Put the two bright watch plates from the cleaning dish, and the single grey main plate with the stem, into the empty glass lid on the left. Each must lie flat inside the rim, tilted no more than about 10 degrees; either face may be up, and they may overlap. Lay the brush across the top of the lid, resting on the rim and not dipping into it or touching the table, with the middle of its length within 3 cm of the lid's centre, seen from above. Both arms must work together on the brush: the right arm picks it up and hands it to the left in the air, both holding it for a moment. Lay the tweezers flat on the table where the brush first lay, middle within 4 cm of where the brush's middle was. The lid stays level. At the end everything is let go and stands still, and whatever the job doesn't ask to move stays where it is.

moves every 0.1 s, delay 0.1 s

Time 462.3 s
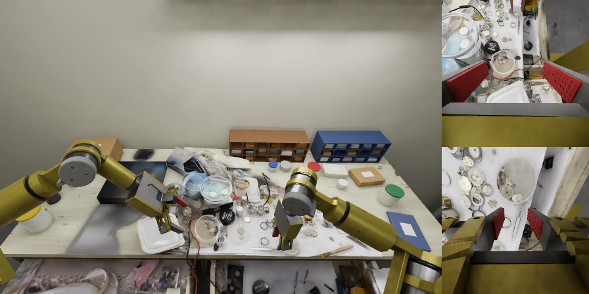C541 R553691338499600501516501401040e610622292 L472656341557582500499500400084e364608299 E500541

R507501501
R502500500e498504496
Re496504496
hold
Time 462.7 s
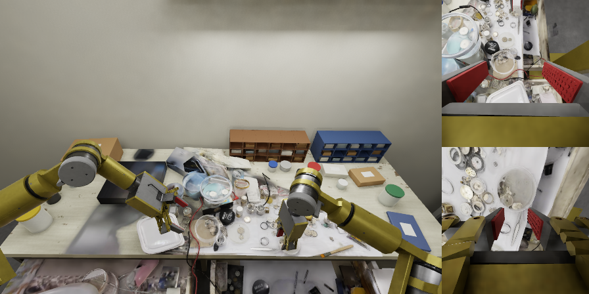C541 R556692339500600501517501401040e612623291 L472656341557582500499500400084e364608299 E500541

hold
hold
R504502501500498500487
R506503501501496501487
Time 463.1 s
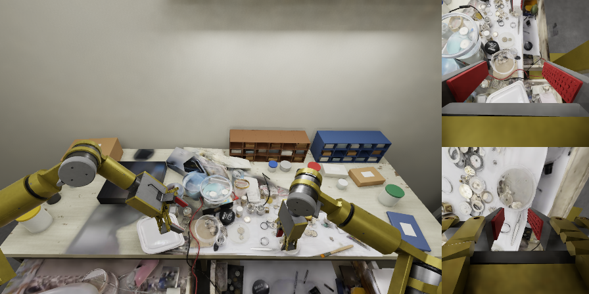C541 R556692338500600501517501402038e612624291 L472656341557582500499500400084e364608299 E500541

R511506502501494501492
R515508502501491500500e510507489
R513510502502493500500e505509487
R507512500501496501500
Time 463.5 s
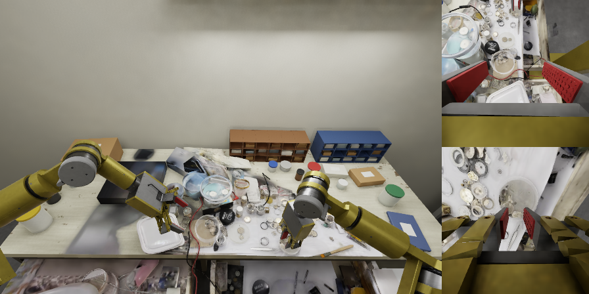C541 R561694339499600503528503404026e616625288 L472656341557582500499500400084e364608299 E500541

R502510498
R497507498
R496503499
R497501499e491506495
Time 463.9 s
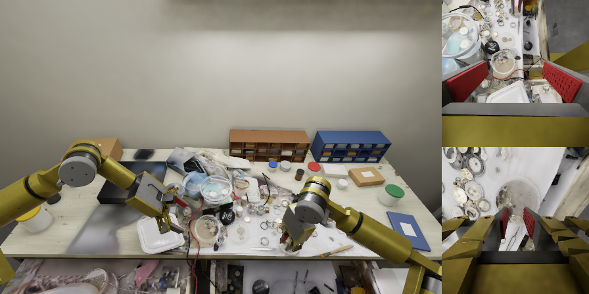C541 R561698339498600503531504405026e617626286 L472656341557582500499500400084e364608299 E500541

Re492506495
R498501499
hold
hold
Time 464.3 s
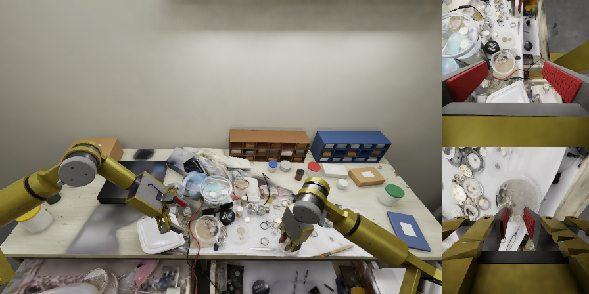C541 R561698339498600503531504405026e615628285 L472656341557582500499500400084e364608299 E500541

hold
R499501499500501499500
R499503500
R499503500
R500503499
Re496504496
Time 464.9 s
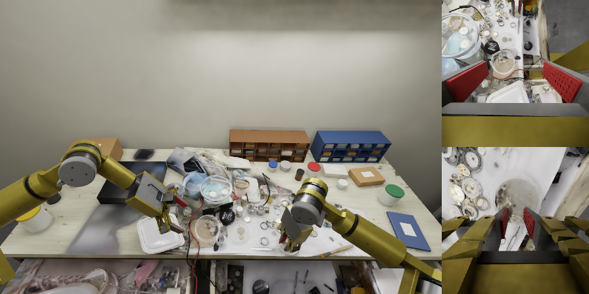C541 R560699339499600503530504405026e614628284 L472656341557582500499500400084e364608299 E500541

Re496503496
hold
hold
hold
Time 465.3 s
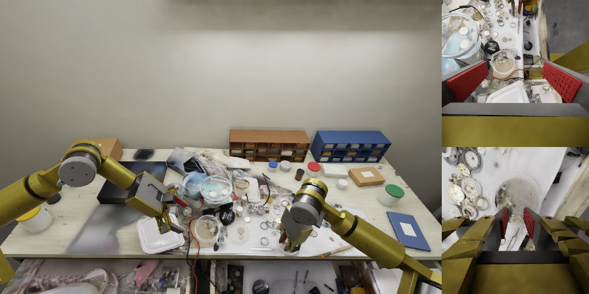C541 R560699339499600504530504405026e613629284 L472656341557582500499500400084e364608299 E500541

R499500500500501500496
hold
hold
hold
hold
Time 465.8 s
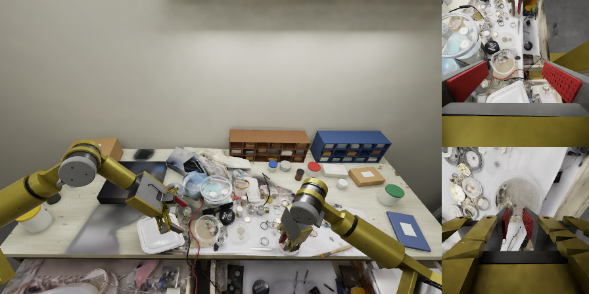C541 R560699339498600504529504405023e613629284 L472656341557582500499500400084e364608299 E500541

hold
R499500499
R498500499
hold
hold
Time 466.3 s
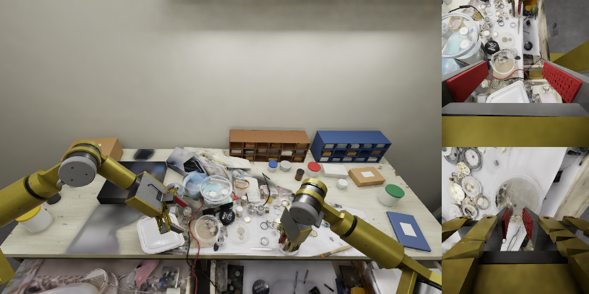C541 R560699339499600504529504404023e613629284 L472656341557582500499500400084e364608299 E500541

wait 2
R500500500500500500495
R500500500500500500495
R500500500500500500495
R500500500500500500509
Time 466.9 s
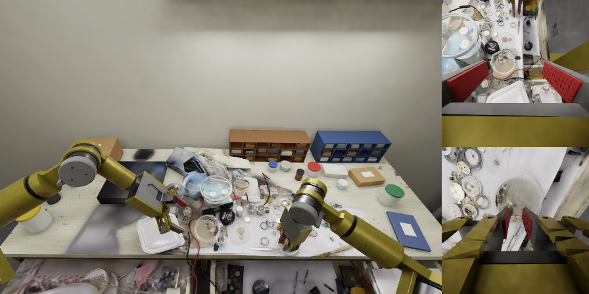C541 R560699339499600504529504405021e613629284 L472656341557582500499500400084e364608299 E500541

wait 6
R500501500
hold
hold
hold
hold
R500498500
R500496500
R501492500
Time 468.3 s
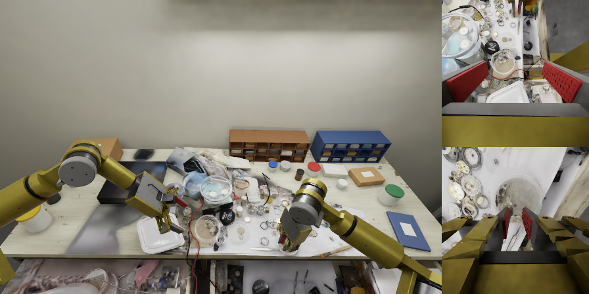C541 R560699339498600503530504405021e613629284 L472656341557582500499500400084e364608299 E500541

R501488500500502500500
R500491499500512500500
R499496497500521500500
R497498495499525500500e479511487
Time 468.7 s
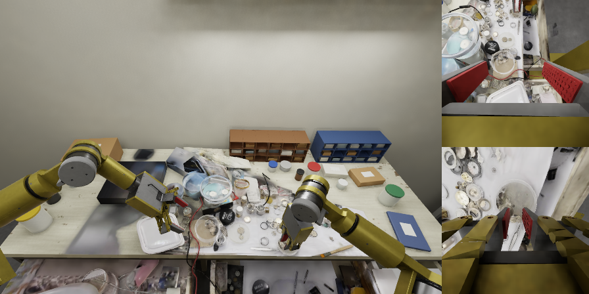C541 R560696338499600503517503401021e611629283 L472656341557582500499500400084e364608299 E500541

R497499494499527500500e476511485
R495500493499528501500
R496501493499528500500
R496500493499528500500
